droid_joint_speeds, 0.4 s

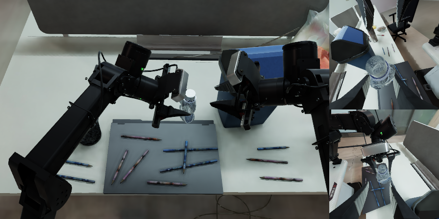R joints 4 105 120 -69 -54 -53, 400 -121 342, 24 83 -50, 97 -26 4, 45. L joints -29 131 137 -56 51 59, 429 -57 263, 1 -89 -45, -96 12 -25, 49. Camera -4 -2 856, 57 0 -82, 5 -100 3

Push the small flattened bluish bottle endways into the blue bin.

[0.00, 0.00, 0.00, 0.00, 0.00, 0.00, 0.48, 0.00, -0.01, 0.00, 0.00, 0.00, 0.00, 0.94]
